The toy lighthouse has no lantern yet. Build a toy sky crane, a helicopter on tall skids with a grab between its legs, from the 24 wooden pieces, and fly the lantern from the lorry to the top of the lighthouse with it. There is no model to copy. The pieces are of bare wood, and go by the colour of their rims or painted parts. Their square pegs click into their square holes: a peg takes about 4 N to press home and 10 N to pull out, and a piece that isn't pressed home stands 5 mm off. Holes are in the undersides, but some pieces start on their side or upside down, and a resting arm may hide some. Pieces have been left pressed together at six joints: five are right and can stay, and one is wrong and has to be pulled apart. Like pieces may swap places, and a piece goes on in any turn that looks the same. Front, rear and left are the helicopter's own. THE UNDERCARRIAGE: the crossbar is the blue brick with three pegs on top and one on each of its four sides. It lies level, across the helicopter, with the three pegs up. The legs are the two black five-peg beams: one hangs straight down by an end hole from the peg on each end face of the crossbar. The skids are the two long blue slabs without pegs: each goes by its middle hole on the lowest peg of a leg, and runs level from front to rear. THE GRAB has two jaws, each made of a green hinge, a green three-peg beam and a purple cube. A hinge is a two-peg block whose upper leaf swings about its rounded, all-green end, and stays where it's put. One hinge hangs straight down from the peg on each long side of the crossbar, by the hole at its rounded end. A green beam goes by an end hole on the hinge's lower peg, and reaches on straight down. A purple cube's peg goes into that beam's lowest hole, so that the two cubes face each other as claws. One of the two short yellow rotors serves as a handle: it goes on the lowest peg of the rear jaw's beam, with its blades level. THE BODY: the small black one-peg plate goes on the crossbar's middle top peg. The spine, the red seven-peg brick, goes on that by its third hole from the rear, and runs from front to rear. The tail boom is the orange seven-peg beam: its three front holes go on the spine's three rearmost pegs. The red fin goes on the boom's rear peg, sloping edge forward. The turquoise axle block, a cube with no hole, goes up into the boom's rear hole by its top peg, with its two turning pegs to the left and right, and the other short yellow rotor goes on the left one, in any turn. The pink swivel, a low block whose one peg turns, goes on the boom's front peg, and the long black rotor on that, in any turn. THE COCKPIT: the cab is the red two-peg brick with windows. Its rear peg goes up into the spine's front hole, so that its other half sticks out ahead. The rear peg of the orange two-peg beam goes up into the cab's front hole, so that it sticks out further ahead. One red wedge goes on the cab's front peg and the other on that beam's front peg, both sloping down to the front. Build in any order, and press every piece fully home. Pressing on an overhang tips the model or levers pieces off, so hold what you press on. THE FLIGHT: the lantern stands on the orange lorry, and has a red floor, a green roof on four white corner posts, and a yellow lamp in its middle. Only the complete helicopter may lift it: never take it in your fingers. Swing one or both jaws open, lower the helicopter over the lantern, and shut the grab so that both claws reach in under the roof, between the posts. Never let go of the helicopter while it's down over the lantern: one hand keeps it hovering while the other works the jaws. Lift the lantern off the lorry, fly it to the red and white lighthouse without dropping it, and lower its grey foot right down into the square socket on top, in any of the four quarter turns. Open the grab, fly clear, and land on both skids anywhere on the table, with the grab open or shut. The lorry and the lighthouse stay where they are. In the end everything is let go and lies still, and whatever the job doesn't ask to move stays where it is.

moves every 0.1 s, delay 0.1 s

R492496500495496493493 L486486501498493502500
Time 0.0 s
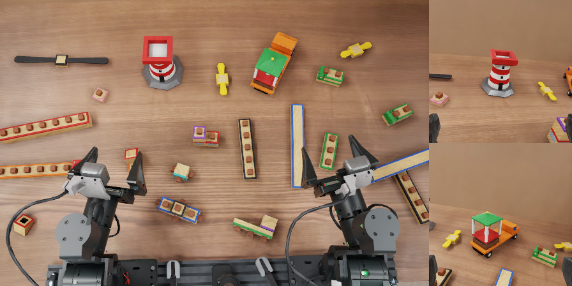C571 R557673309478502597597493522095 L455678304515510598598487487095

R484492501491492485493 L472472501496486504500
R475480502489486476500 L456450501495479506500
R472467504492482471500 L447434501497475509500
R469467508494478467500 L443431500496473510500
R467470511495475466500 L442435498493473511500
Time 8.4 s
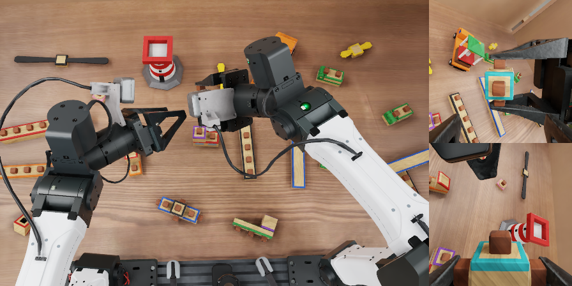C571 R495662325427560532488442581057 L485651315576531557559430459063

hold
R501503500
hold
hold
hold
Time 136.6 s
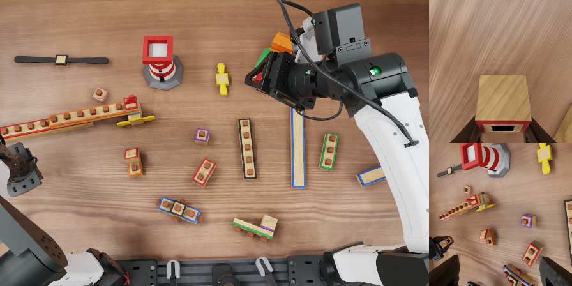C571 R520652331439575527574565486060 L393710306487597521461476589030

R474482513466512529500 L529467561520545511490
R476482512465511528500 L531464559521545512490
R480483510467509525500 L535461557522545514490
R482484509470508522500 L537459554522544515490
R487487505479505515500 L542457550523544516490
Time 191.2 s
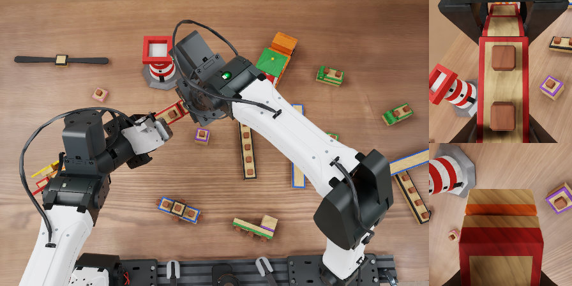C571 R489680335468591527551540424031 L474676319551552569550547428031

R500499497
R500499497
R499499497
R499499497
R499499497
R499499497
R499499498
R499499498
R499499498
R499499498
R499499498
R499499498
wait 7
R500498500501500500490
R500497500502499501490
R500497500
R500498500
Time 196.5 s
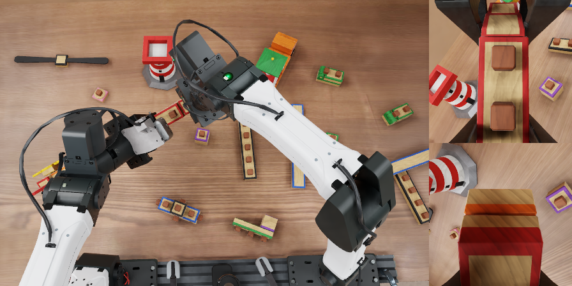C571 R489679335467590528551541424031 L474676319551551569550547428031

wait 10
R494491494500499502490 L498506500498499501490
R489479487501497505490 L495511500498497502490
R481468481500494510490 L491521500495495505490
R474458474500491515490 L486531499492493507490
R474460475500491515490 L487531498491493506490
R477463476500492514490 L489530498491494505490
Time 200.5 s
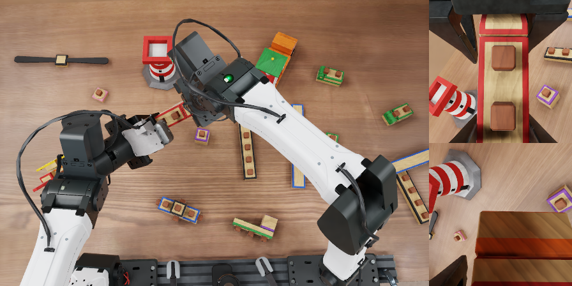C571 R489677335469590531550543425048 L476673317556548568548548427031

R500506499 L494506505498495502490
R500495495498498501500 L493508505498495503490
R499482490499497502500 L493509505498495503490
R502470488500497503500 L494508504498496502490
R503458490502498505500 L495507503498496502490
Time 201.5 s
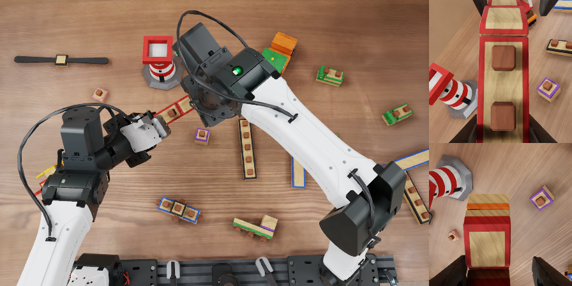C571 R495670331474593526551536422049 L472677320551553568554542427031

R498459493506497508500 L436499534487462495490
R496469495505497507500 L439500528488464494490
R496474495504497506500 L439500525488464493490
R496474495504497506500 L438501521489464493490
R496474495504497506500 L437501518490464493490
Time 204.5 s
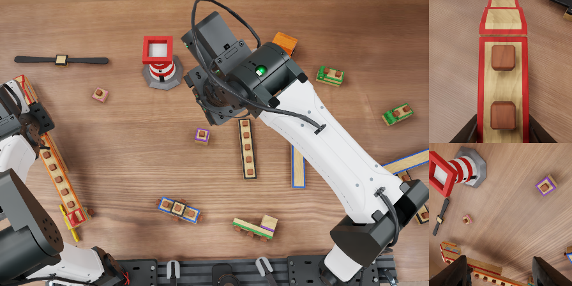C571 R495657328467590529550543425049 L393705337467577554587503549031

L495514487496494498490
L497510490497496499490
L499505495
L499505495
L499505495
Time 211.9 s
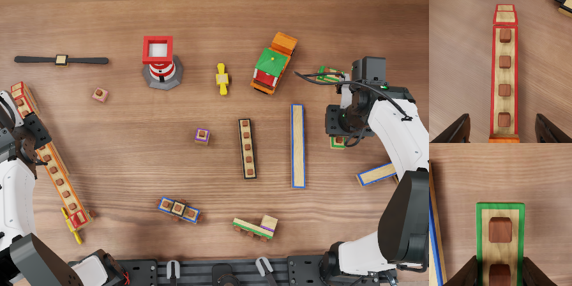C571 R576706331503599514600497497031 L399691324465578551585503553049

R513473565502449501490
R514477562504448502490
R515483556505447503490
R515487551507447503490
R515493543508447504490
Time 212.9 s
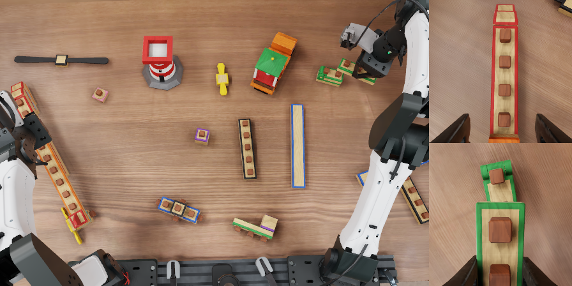C571 R591703364482598505544503590031 L399691324465578551585503553049

R496511507506487502490
R495506501502492502490
R496499502502496502490
R497498502502497502490
R497498502502498502490
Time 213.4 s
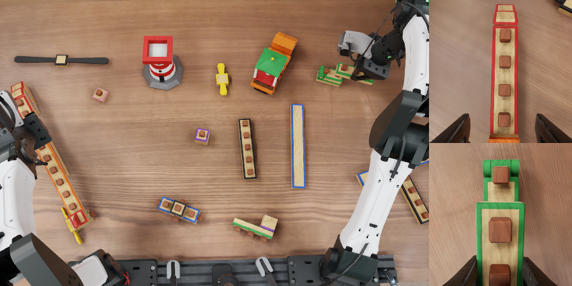C571 R592707365480598507531500595031 L399691324465578551585503553049

R497498502
R498498502
R499499502
R500499502
R500499501
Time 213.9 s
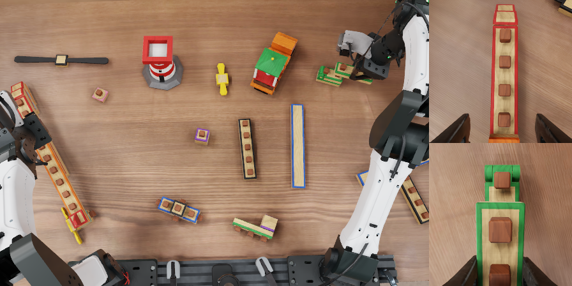C571 R591707365478597507530500595031 L399691324465578551585503553049

hold
hold
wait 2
R500502500
R500504500501499499490
R500506498
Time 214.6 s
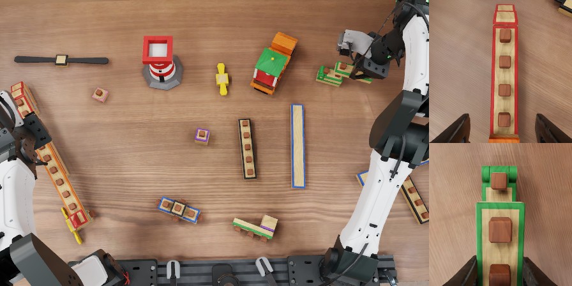C571 R591708366478597508530498595031 L399691324465578551585503553049

R499503497
R500497498
R500494499
R500492500
R500493499
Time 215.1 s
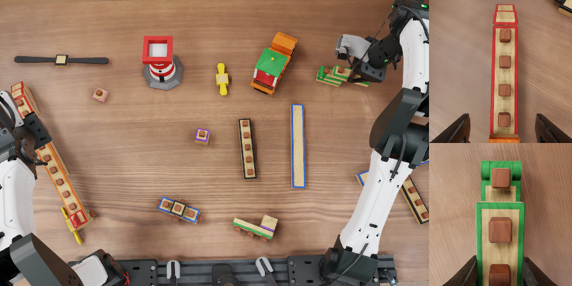C571 R591711366477597507529500596031 L399691324465578551585503553049

R500494500
R500496499
R500496500
R500496500
R500496500
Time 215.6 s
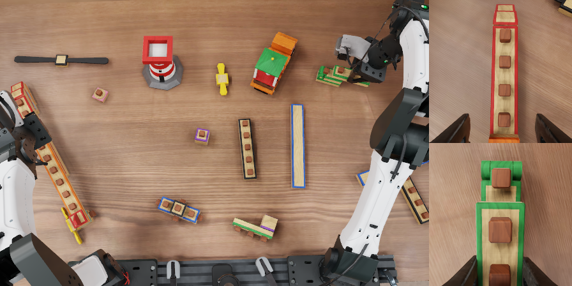C571 R591711365477597508529499596031 L399691324465578551585503553049

R500496500
R500496500
R500496500
R500496500
R500496500
R501496500
R501496501
R500497501
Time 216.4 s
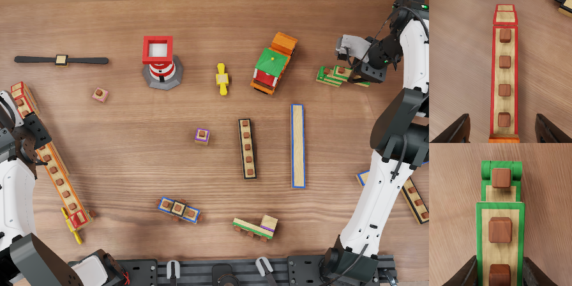C571 R591711365478597508529499596031 L399691324465578551585503553049

R500498501
hold
hold
hold
hold
hold
R501498501
R501498501
R500498501
R500498502
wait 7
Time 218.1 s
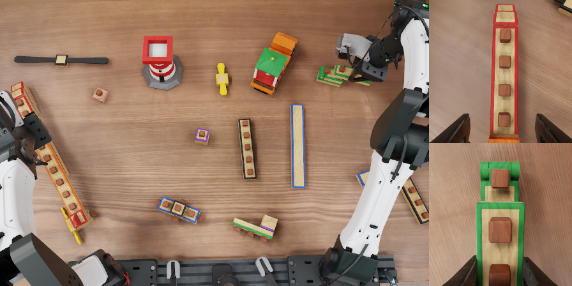C571 R591710366479597509529498596031 L399691324465578551585503553049

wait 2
R502514496497500499490
R504528492494500497490
R506542483488499496490
R508556474482499495490
R506552475483499496490
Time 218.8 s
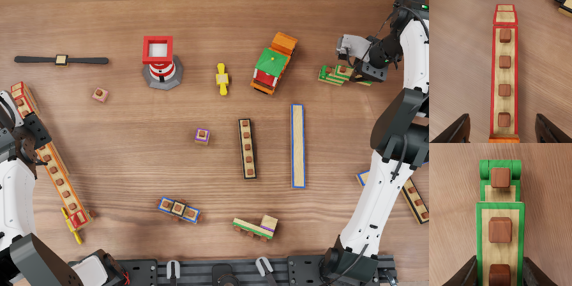C571 R592711366481598509529497596031 L399691324465578551585503553049

R506551476484499496490
R505550477484499497490
R504549476484500497490
R500531486490500500490
R496513494496500503490
R495506498498500503490
R493498501501500504490
R494498501501500504490
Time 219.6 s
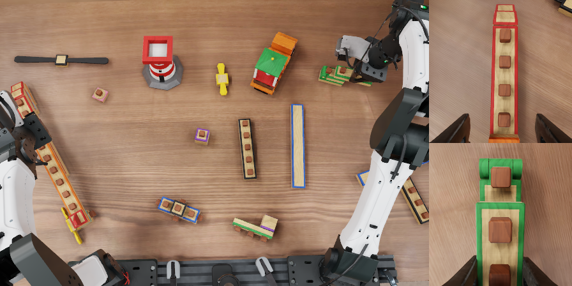C571 R593711366482598509529497596031 L399691324465578551585503553049

R495501499500500503490
R495502499499500503490
R495502498499500503490
R496502499
R496502499
R497502498
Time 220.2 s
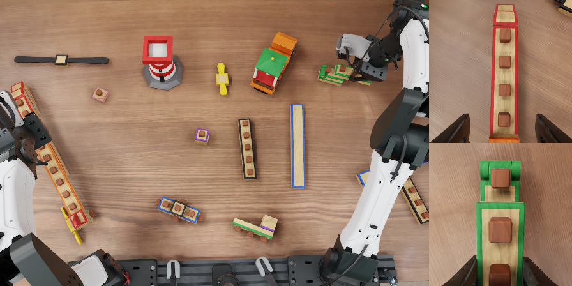C571 R592711366480598510529496596031 L399691324465578551585503553049

R498503498
R498503498
R498503498
R499503498
R500503498
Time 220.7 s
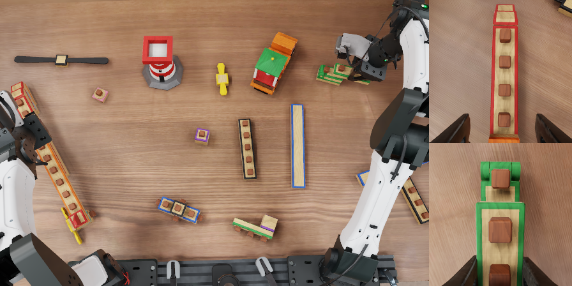C571 R591710366479597510529497596031 L399691324465578551585503553049

R500503498
R500503498
R500503498
R500503499
R500503498
R500503499
R500503499
R500503499
R500503499
R500503499
R500502499
R500502499
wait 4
R503512496497500498490
R504524492494501497490
R508541482488501494490
R512555473482500492490
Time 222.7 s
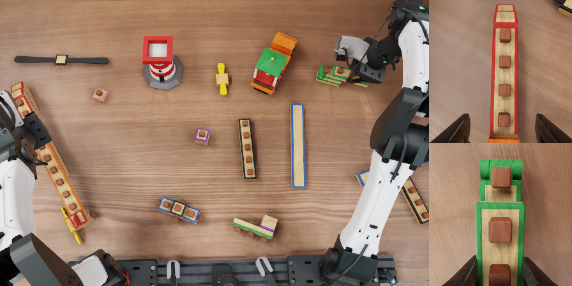C571 R591712366478597509529498596031 L399691324465578551585503553049

R512552474482500492490
R512552475482500492490
R513552476483500492490
R513552476483500492490
R508531486490501495490
R504510497497501498490
R502502499499501499490
R500493502501501500490
R500493503
R501494503
R501494503
R501494503
R501494503
R501494503
R501494503
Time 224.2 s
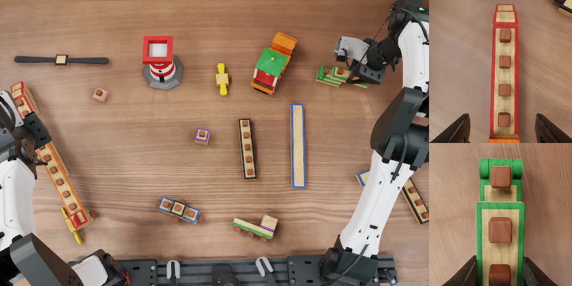C571 R591712365478597508529498596031 L399691324465578551585503553049

R502494505
R501495504
R501496503
hold
hold
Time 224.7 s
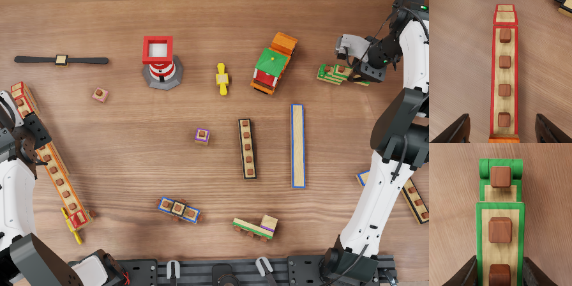C571 R591711366479597510530497595031 L399691324465578551585503553049

hold
hold
R502490499 L511503503497509500500
R503480498500501500490 L521507505495518501500
R506468496500502499490 L535512507492530502500
R507463492500503499490 L543515508490538502500
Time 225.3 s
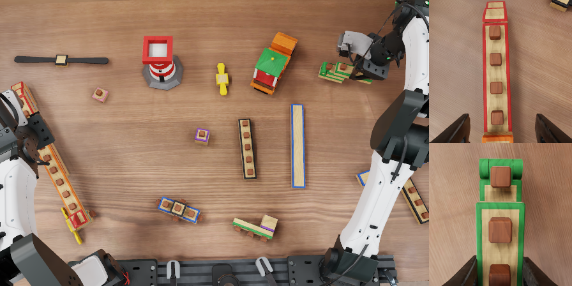C571 R591706365479597509530498595031 L402692325469579552589505546049

R496459494502503498490 L550516507490543502500
R486457495504504497490 L552514507492546502500
R467451499508504497490 L553509506495548502500
R449444504512503497490 L554506504497549502500
R435446501513502500490 L554503503500550501500
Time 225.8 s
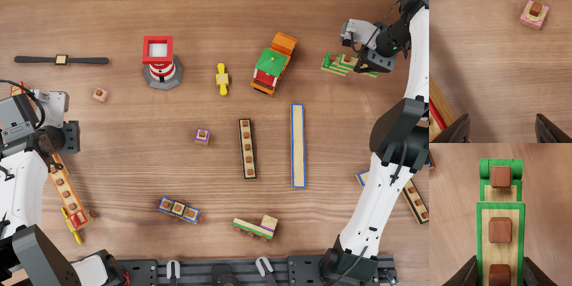C571 R586691363482598513533494594031 L421700324496587549600508494049

R432455497512503502490 L554501502503550500500
R435463490510504504490 L553502501506550499500
R436465486509504505490 L554503499507550498500
R437471482507504506490 L555507494509550496500
R437478481505503507490 L555511490510550494500
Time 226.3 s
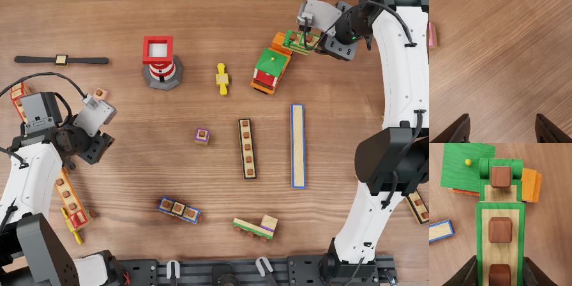C571 R557672363480593531532477592031 L441704322525587542579507439049

R438498481500502506490 L555512484511549492500
R438515483495501505490 L556514479511548491500
R438531482491500502490 L555511476513547489500
R438538481490500501490 L552509474514545488500
R439545478488500499490 L546506474515540487500
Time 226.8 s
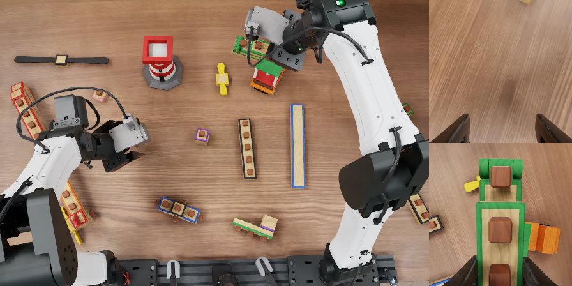C571 R529671356472591531530478593031 L459710315552581528532512406049

R441551476487500498490 L541503475515536486500
R443556472486500497490 L528499484511524489500
R445557468487500496490 L517496491508515492500
R448555464488500495490 L509495495505507494500
R450554461488499494490 L507497496502504495500
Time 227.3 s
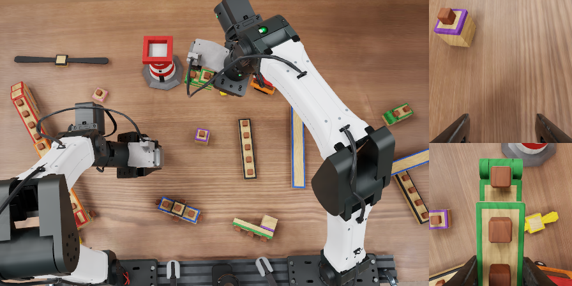C571 R502684344472594519524488596031 L469713309567572517501523403049

R460554463489500494490 L506497496501503495500
R467555467491501494490 L505497497501503496500
R483552477493502495490 L504498497500502496500
R494550485495502495490 L503500498
R502538491495502495490 L502500498
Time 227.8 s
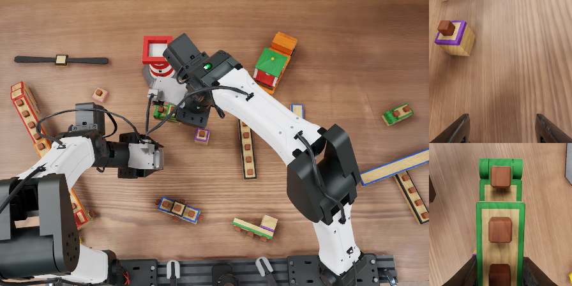C571 R485698331474596510520495598031 L470712309570570517499525403049

R506528494496502495490
R504521495497501497490
R504519495497500497490
R504518495497500497490
R504518495497500497490
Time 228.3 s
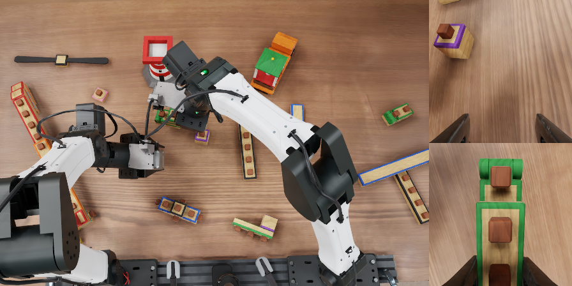C571 R485703331476597509522496597031 L471712309571569517499525403049

R503516496498500497490
R502512497
R501505499
R499501500
hold
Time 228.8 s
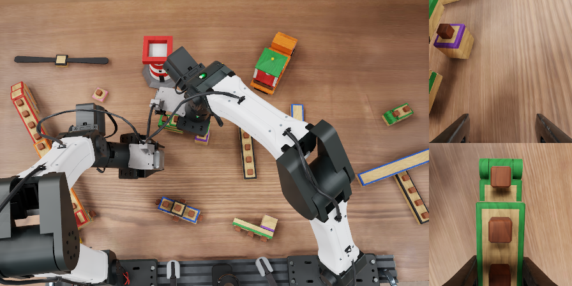C571 R487707329479598507522498597031 L471712309571569517499525403049

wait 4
R499502495500499501490
R499505490499497501490
R500505489499497501490
R499500494
R499498496
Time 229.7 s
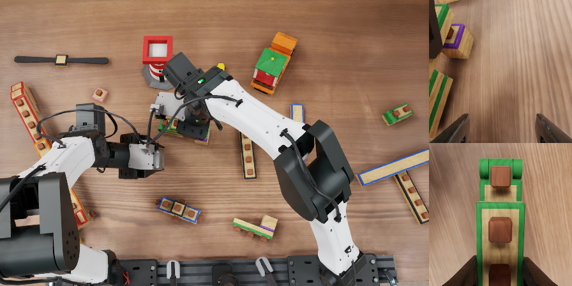C571 R486710328479598507521498598031 L471712309571569517499525403049

R499498496
R499498496
R499499496
R499500496
R499501496
R499501496
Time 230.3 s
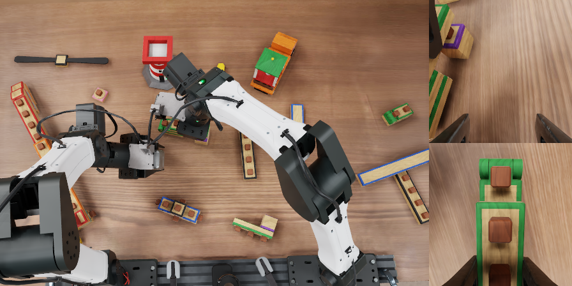C571 R486710328479597507521497598031 L471712309571569517499525403049

R499501496
R499501496
R499501496
R499501496
R499501496
R499501496
R499501496
R499499498499499500490
R499496499500500500490
R498495498
R497495496
R497495496
R497495496
R497495496
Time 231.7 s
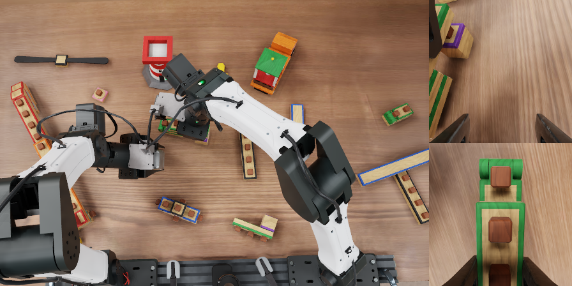C571 R486710328479598508521497598031 L471712309571569517499524403049

R497495496
R497495496
R497495496
R497495496
R497495496
R498494498
R499493499500500500490
R498493497
R496492496
R496492497
R497492497
R496492497
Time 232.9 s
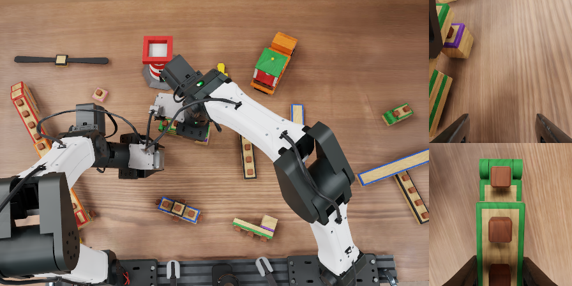C571 R486710328481598509522495597031 L471712309571569517499524403049

R497492497
R497492497
R496492498
R497492499
R498492502
R499492505
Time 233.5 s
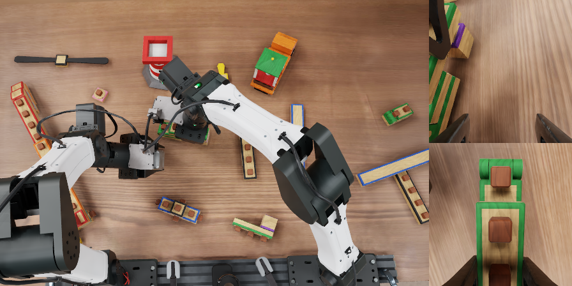C571 R486710326481598507521498598031 L471712309571569517499524403049

R500492505
R500493505
R500494504
R500494503
R500494503
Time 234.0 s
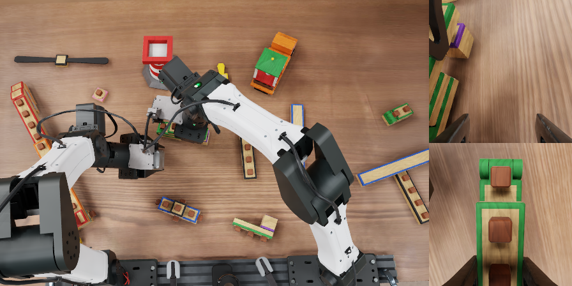C571 R485709326480598507521497598031 L471712309571569517499524403049

R500495502
R500497502
hold
hold
hold
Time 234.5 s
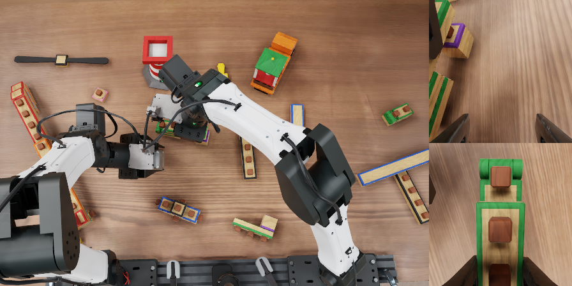C571 R485708326479598508521497598031 L471712309571569517499524403049

R504500503
R507500505
R506503505
R504507503
R502509500
R501510500
R503511498
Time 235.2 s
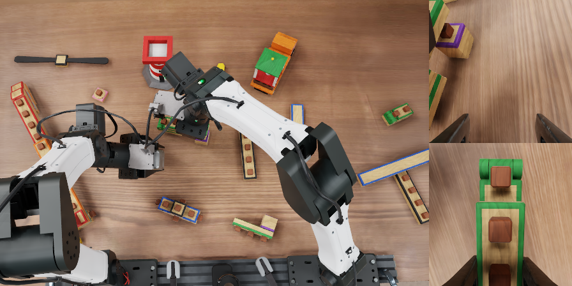C571 R486708328479597509522496597031 L471712309571569517499524403049

R504511497
R504511496
R504511496
R504511496
R505511496
R504509497
